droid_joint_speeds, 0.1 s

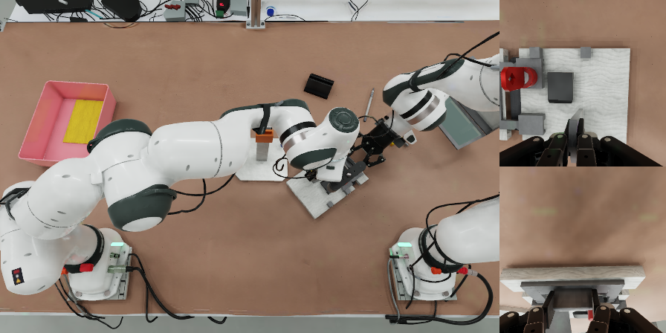R joints 4 16 5 -146 51 125 19, 301 -336 38, -42 58 -70, -81 -59 -1, 45. L joints -72 48 -1 -73 -2 123 73, 230 -199 102, -3 -6 -100, -59 81 -3, 9. Camera -96 30 1036, 36 0 -93, 0 -100 0

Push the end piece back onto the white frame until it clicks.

[0.01, 0.00, 0.01, 0.00, 0.01, 0.01, 0.00, 0.96, 0.00, 0.00, 0.00, 0.00, 0.00, 0.00, 0.00, 1.00]
